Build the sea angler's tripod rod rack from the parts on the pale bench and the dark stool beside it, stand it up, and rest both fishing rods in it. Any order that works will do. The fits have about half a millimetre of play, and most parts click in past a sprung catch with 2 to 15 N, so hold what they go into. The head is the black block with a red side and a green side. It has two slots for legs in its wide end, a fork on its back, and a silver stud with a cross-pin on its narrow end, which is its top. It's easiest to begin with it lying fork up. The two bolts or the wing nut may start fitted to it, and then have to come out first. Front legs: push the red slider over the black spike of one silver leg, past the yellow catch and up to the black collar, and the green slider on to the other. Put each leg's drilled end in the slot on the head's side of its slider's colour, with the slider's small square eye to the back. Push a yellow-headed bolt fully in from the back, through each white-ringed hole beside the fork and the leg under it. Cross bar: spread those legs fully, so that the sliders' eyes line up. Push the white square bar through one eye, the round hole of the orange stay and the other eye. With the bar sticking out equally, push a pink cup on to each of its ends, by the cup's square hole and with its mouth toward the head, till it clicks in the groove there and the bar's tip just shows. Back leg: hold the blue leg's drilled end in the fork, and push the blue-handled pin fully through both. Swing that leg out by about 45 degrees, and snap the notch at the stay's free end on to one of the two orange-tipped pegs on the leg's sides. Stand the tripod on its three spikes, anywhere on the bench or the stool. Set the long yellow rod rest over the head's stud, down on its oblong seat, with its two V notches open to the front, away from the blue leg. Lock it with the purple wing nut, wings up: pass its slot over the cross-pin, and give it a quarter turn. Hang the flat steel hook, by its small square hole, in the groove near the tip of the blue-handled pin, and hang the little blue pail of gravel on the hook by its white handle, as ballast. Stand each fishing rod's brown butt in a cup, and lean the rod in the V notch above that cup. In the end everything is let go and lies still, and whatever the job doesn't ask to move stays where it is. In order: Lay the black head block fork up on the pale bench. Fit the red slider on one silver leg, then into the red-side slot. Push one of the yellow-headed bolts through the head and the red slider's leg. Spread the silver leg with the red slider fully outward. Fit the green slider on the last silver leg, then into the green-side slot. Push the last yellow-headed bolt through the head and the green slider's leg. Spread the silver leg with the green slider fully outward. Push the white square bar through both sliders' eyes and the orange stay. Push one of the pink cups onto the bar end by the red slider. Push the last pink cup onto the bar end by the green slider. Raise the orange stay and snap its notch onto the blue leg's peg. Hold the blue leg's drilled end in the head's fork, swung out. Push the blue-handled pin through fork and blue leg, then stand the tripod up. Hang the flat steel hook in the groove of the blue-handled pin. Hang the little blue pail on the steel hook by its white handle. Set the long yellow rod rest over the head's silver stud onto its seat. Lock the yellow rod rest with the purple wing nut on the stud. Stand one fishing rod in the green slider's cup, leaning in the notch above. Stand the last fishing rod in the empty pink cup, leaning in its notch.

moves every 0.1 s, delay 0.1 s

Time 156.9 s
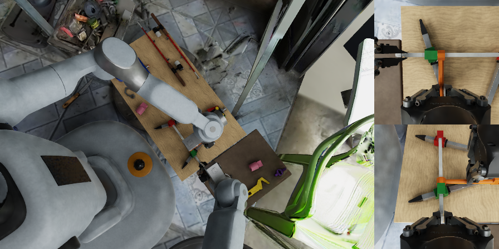C578 R516810277472588539581500558007e516700171 L519811299500600502442498581009e447697338

R495499507
R495499507
R495499508
R495499508
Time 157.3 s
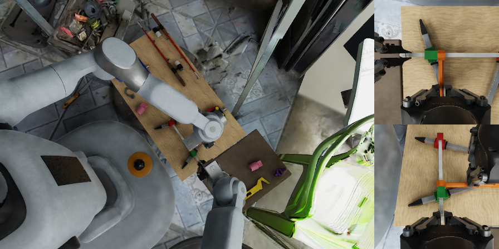C578 R514810279472588539581500558007e516701172 L519811299500600502442498581009e447697338

R495499508
R495499508
R495499507
R495499508
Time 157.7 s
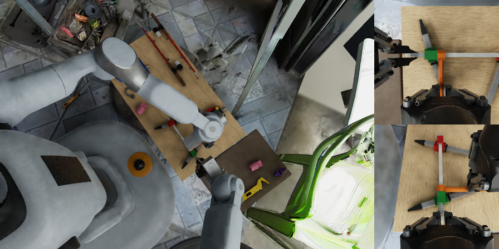C578 R513810281472588539581500558007e516702173 L519811299500600502442498581009e447697338

R495499508
R496499505
R498499503
R499499502
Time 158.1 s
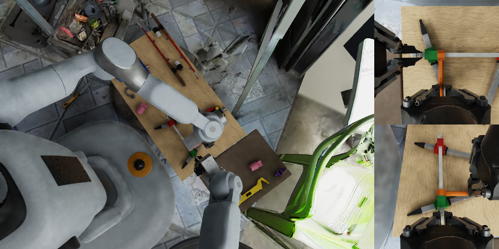C578 R512810282472588539581500558007e516702174 L519811299500600502442498581009e447697339

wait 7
L496500505
L493500510
L491501515
L491501515
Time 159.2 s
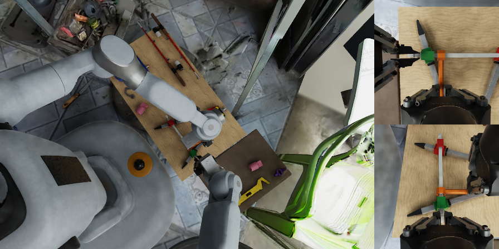C578 R511810283472588539581500558007e516702174 L517811302500600501441499581009e445697341

L491500514
L490500515e487504510
L490500514e486505510
L490501512
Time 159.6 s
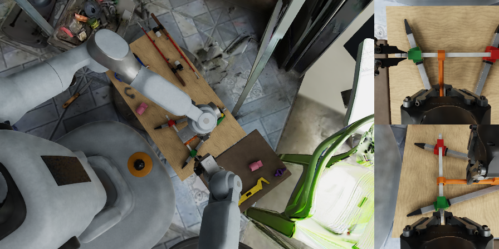C578 R511810283472588539581500558007e516702174 L514811307500600502442499581009e442697344

L494501508
L495501506499500501491
L495501507
L494502509
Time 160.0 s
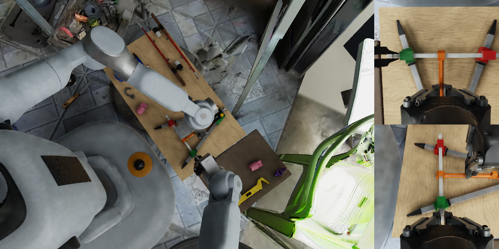C578 R511810283472588539581500559007e516702174 L512811310499600501442499581009e439698346

L495501507
L496504504497500505491
L497507503494500510491
L499506504495499508491
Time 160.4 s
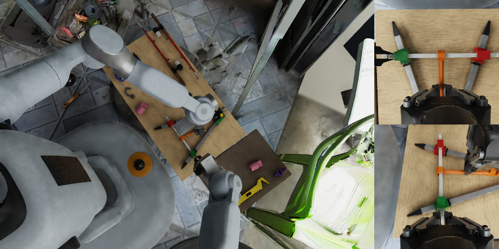C578 R511810283471588538581501559007e516702174 L510813310492600495442499582009e439698346

R502500500 L500503504499499503491
L499502503
hold
L499501502
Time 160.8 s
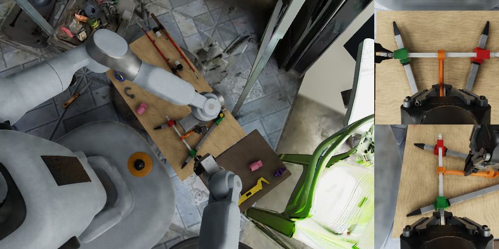C578 R511810283472588539581500558007e516702174 L510813311490599494442499581009e441698344

L499501502
L499501501
L499501501
L499501502
L499501502
L499501501
L499501501
L498501501
L498501501
L499501501
L499501502
L498501502
L498501501
L499501501
L499501502
L498501501
L499501501
L499501501
L498501501
L498501501
L499501501
L499501502500500500514
L498501502500500500512
L498500502500500500509
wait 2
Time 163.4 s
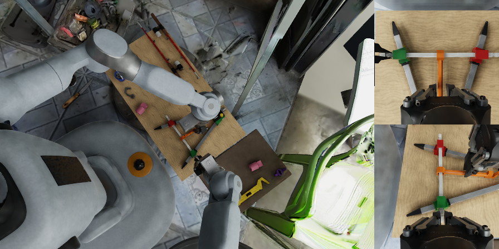C578 R511810283472588539581500558007e516702174 L510813311490599494442499581019e441698344

hold
L500494501
L501487501
L492478506499498500527e493484517
L481474511499497501527e483480526
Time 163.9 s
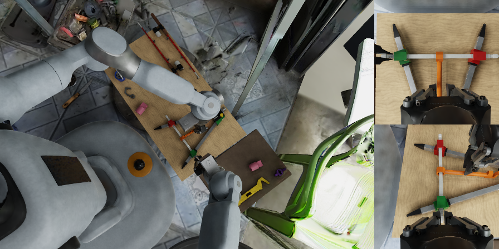C578 R511810283472588539581500558007e516702174 L509809311490599492440500580027e439696348

L471480517500497502519
L469486512498497501506
L467489512498496501500
L468491513498496501500
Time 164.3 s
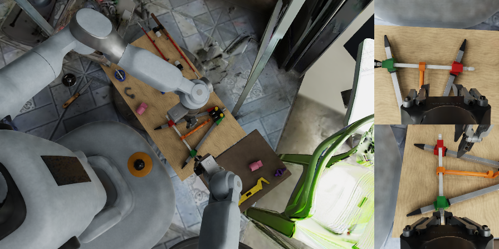C578 R511810283472588539581500558007e516702174 L496803318488599491436499577046e429690357

L468494511498496501500e474488518
L467496512498495502500e474488517
L480498508
L480499508499498501500
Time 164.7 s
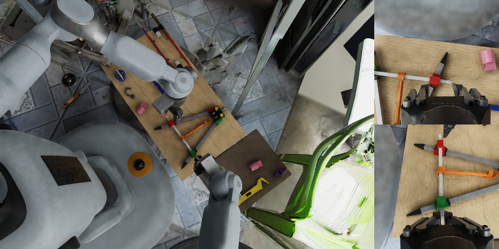C578 R511810283472588539581500558007e516702174 L484801323486598488431500573046e418687364

L473499510499497501500
L465501515499495502500
L478502506499498501500
L478504506498498501500
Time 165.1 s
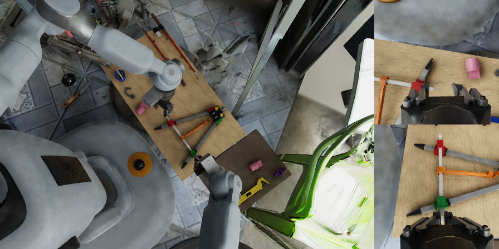C578 R511810283472588539581500558007e516702174 L474801327485598486428499569046e409685368

L473505509498496501500
L467507514499495502500
L479505506
L483505504499499501500
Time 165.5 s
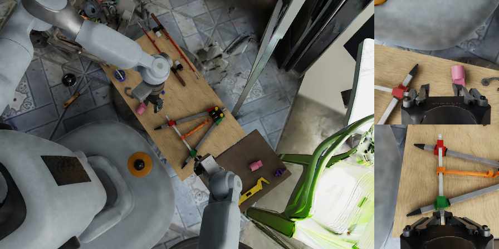C578 R511810283472588539581500558007e516702174 L464803331485597483425500566046e401684370

L484505504498498501500
L483507506499498501500
L487506504499498501500
L489504502
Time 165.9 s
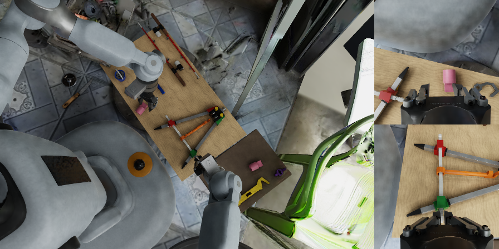C578 R511810283472588539581500558007e516702174 L459805333485597481423500564046e397684370

L491503503
L491503503
L492503502500499501500
L492503501
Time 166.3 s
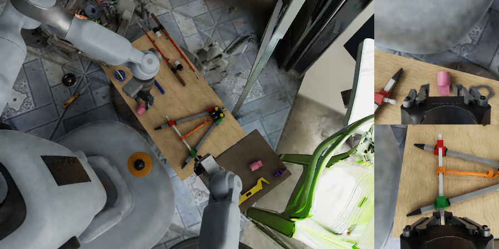C578 R511810283472588539581500558007e516702174 L456806334484597481422500563046e394684371

L492503502499499501500
L494503502
L497502501
hold
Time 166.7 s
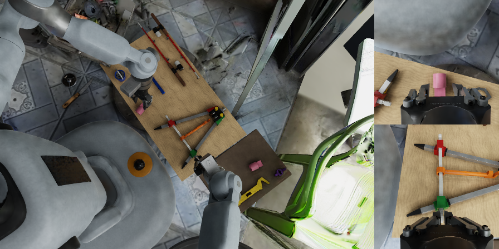C578 R511810283472588539581500558007e516702174 L454807335484597480422500563046e393684371

hold
L498507497
L498512496
L498510496
L499508498
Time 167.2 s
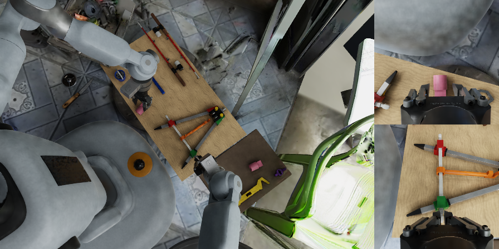C578 R511810283472588539581500558007e516702174 L453810333484597480422500562046e394685370

L499509499
L498509498
L499505499
L500505499
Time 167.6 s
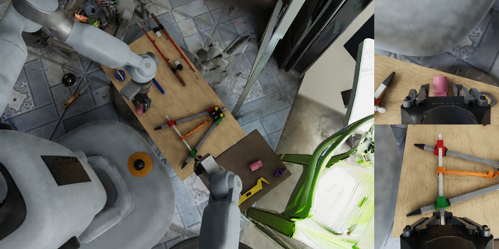C578 R511810283472588539581500558007e516702174 L453812333484597480422500562046e394687370

L500506499
L499508498
L499507498
L499504499
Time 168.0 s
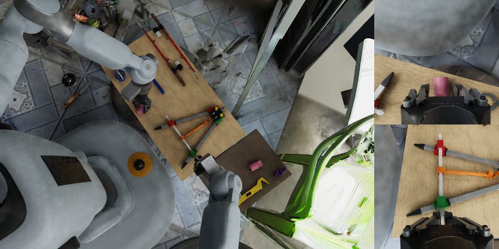C578 R511810283472588539581500558007e516702174 L453815332484597480422500562046e395688369

hold
hold
hold
L500500500500500500460
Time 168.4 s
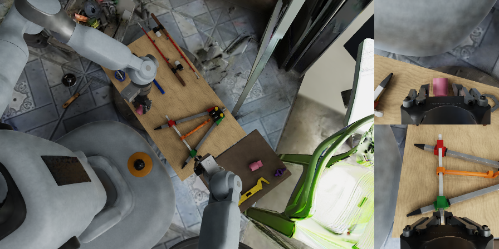C578 R511810283472588539581500558007e516702174 L452815332484597480422500562046e395688369

L500500500500500500460
L500500500500500500464
L500500500500500500472
L500500500500500500472
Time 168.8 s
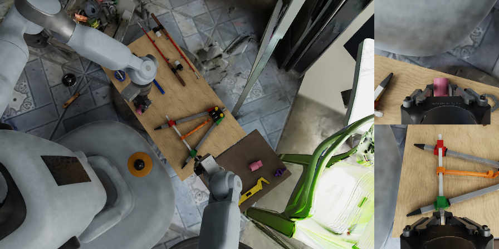C578 R511810283472588539581500558007e516702174 L452815332484597480422500562029e394688369

L500500500500500500472
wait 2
L501487500500499499490
L501474500
L505477501499493497490
L509488500498487495490
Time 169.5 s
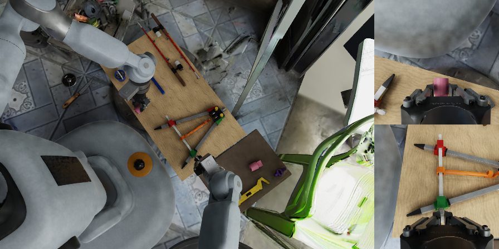C578 R511810283472588539581500558007e516702174 L453809332486597478419502559029e391685370

L506496501498484495490
L506498500497483495490
L506499500496482495490
L505499501497482495490
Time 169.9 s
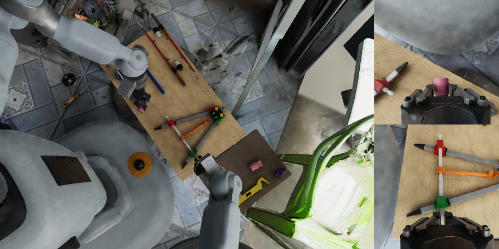C578 R511810283472588539581500558007e516702174 L456808333500596473407510536029e383684371

L505499500497482495490
L506499499495483495490
L505500500495483496490
L505500502496482497490e481505495
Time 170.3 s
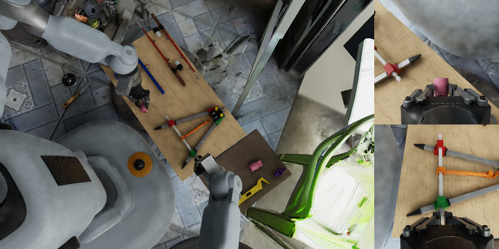C578 R511810283472588539581500558007e516702174 L459808333514594469402518510029e376684370

L505499501495482497490e482505495
L506499499494482497490
L506500501495482499490
L506500500495483499490
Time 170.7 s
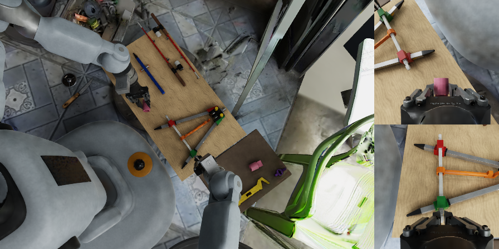C578 R511810283472588539581500558007e516702174 L462808333526591468404521482029e370685368

L507499501496483500490
L505499501496482501490
L507498500495482501490
L505499500495482501490
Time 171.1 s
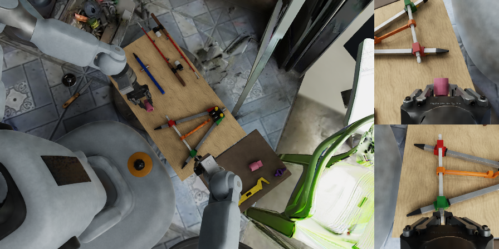C578 R511810283472588539581500558007e516702174 L464808333533589470412518456029e367686367

L507499501496482501490
L506499500496483501490
L507499500495483501490e491509494
L506499500495482501490e491509493
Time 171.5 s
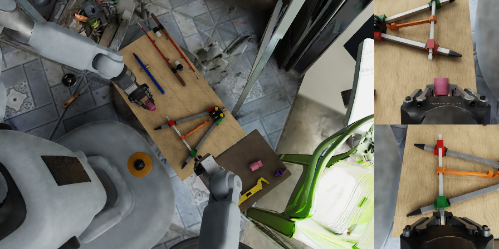C578 R511810283472588539581500558007e516702174 L467808334539588474426513434029e365688366

L507499500495482501490
L507499498495483501490
L508499500496482501490
L507499499496482501490
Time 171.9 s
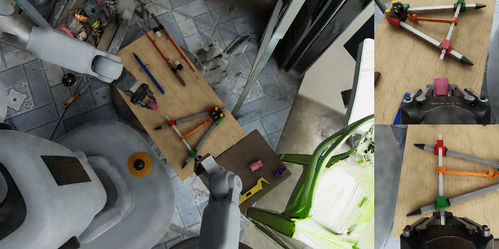C578 R511810283472588539581500558007e516702174 L470808335544588480447507415029e362691364

L507498498495483501490
L507499498495483501490
L508499499496482501490
L508499498496482502490
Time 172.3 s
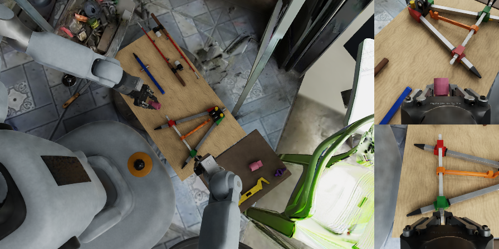C578 R511810283472588539581500558007e516702174 L472808336547588487472501404029e361695361

L508498498496483503490
L509497499497483503490
L508498499497483504490
L508498498497483504490e512510498
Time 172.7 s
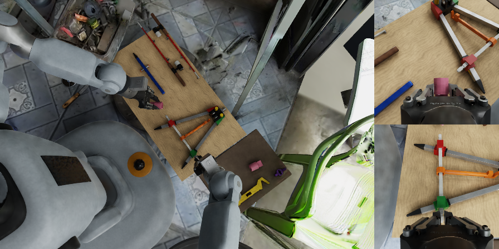C578 R511810283472588539581500558007e516702174 L475809336543590495498495400029e363700359

L509498500498483504490e516508500
L509497500499484505490
L510497499499483505490
L510497499500483505490
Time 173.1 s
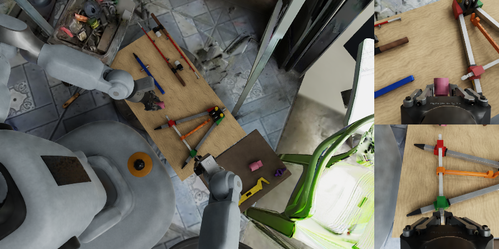C578 R511810283472588539581500558007e516702174 L477808336536593504525494403029e369706357

L508499499500483505490e524510499
L508499500500482505490e527506502
L509498504502484505490
L510499500501485504490
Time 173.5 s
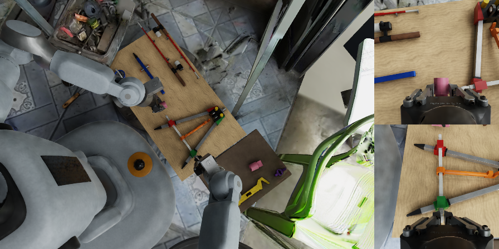C578 R511810283472588539581500558007e516702174 L479809336526596513549498413029e377711355

L508501499500490502490
L507503498500496501490e515499503
L504505498e513495506
L506504498501499500490
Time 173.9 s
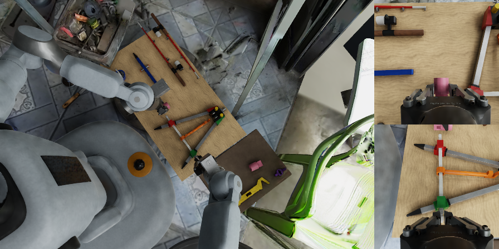C578 R511810283472588539581500558007e516702174 L481810335522596515557500418029e383714354

L505504497
L504503497
L502501500
Le505496503
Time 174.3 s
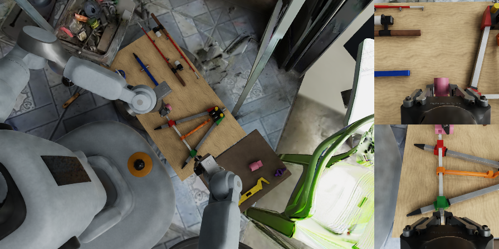C578 R511810283472588539581500558007e516702174 L483811334522596515557500418029e385714354

Le504496504
L501499502
hold
hold
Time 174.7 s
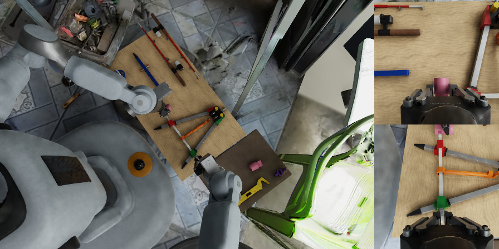C578 R511810283472588539581500558007e516702174 L483811334522596515557500418029e386713354

hold
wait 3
L502500498500499501490
L503500496
L506499493
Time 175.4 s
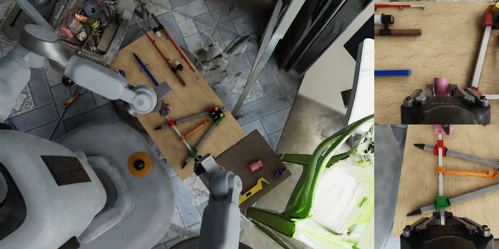C578 R511810283472588539581500558007e516702174 L483811333521596516558500419029e387713354

L505499494
L504499495e510497502
L504500495e511496503
L505500495
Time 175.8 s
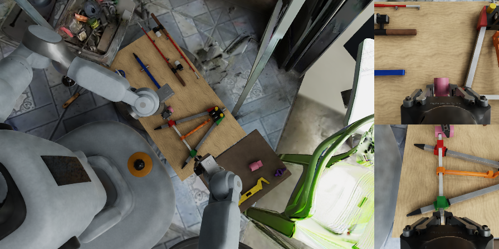C578 R511810283472588539581500558007e516702174 L485811332521596516558500419029e389714354

L505500493
L505499493
L505499493
L506499493
